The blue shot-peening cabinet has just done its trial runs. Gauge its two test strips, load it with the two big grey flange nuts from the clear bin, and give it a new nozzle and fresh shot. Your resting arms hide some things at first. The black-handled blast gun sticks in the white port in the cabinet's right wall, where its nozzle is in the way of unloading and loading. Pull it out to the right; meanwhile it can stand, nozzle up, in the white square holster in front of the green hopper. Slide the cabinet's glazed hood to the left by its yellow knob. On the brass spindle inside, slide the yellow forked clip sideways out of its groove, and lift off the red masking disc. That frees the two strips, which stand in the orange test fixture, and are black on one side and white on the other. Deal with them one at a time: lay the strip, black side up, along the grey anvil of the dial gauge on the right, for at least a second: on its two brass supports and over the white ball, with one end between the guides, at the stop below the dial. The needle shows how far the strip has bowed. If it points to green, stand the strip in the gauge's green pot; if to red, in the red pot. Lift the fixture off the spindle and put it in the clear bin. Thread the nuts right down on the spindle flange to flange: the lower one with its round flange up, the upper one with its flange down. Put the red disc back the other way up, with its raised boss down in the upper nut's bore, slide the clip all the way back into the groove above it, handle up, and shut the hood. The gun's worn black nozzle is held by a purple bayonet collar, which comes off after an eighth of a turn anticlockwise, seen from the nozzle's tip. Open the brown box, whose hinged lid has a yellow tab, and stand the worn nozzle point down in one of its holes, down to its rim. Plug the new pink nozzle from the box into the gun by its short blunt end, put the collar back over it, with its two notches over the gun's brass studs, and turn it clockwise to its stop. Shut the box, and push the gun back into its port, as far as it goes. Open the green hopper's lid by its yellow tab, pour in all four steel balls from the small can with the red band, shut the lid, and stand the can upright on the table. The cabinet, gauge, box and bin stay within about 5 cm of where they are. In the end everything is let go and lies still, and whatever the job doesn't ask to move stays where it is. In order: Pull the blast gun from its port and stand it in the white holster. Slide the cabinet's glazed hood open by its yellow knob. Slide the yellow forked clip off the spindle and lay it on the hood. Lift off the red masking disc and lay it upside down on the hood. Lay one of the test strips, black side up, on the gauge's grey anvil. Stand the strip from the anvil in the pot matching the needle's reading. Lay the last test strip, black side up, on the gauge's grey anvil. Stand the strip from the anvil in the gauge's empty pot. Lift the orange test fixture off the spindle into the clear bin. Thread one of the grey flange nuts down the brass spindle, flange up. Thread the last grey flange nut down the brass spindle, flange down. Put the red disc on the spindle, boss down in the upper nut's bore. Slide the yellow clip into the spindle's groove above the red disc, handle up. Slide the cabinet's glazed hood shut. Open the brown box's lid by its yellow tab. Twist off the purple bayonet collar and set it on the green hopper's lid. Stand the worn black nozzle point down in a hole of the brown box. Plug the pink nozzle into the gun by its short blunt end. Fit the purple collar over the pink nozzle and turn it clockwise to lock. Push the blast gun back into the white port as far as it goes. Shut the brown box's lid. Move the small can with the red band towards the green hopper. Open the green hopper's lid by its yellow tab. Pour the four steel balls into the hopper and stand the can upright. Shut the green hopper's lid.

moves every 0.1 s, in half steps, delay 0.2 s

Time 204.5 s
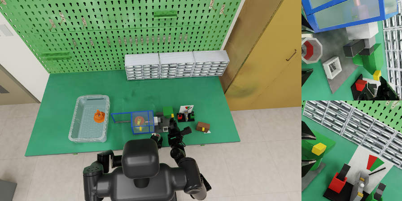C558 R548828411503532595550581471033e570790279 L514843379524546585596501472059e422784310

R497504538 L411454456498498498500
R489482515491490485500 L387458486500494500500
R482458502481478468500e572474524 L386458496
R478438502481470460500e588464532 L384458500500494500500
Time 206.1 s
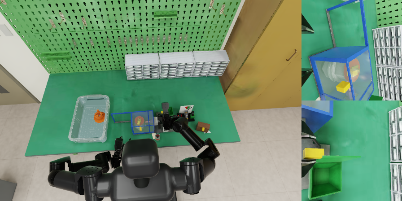C558 R522817417485574565599507515034e587771320 L453819368516547587598501481059e372755292

R496502498
R496500498
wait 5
R505472460502498500530
R511446421506496501530
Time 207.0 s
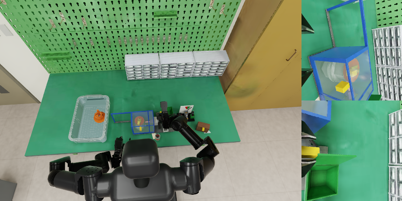C558 R522816417486574565599506515034e588770319 L453819368516547587598500481059e372755292

R511470397514488501521
R506508382520482502506
R503532368520482500500
R502534364520482500500
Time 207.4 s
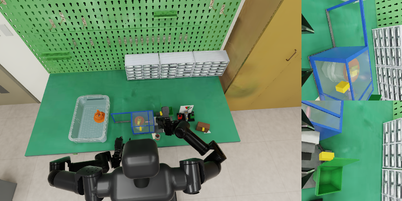C558 R522809400479566572597506523064e598767307 L453819368516547587598500481059e372755292

R500538361518480500500
R502542362516480499500
R497576397512484499500e508496424
R492612431506490499500e475534436
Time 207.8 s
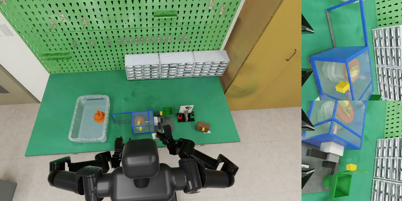C558 R522813375468552580593501536064e607764288 L453819368516547587598500481059e372755292

R492630479
R489628511
R494570520
R497520510
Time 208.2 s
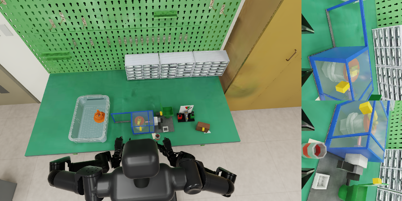C558 R519836369465550579591500541064e604768279 L453819368516547587598500481059e372755292

R499498506
hold
hold
R492510519
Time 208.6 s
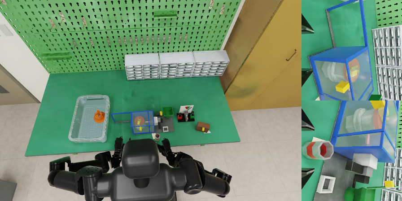C558 R519839370465550579592500540064e600773280 L453819368516547587598500481059e372755292

R487518533
R485518535
R487514529
R492508517
R495506514
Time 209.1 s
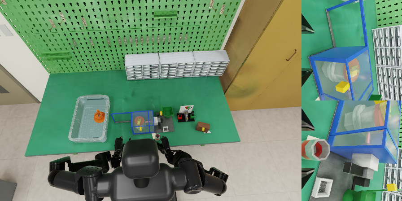C558 R517843376465550579592500540064e596776282 L453819368516547587598500481059e372755292

R495510514
R495510514
R495508514
R495508512
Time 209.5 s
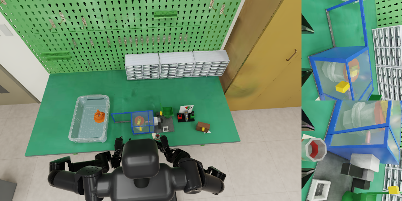C558 R516844378465550580592500540064e594778283 L453819368516547587598500481059e372755292

R495508512
R495508512
R495504508500498498461
R498502502500498498461
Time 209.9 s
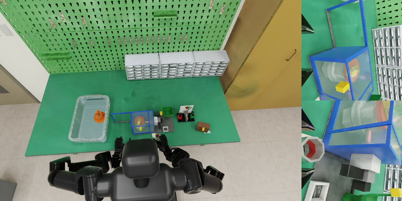C558 R515846381465550580592500540064e593779284 L453819368516547587598500481059e372755292

R500500500500500500472
R500500500500500500485
R500500500500500500485
R500500500500500500485
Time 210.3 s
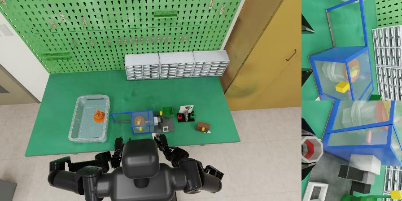C558 R514846381465550579591499541041e594778285 L453819368516547587598500481059e372755292

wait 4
R510478501
R520456504502498498490
R559438513504494494490
R593432518505490490490
R603432543510482481490
R591432562512474475490
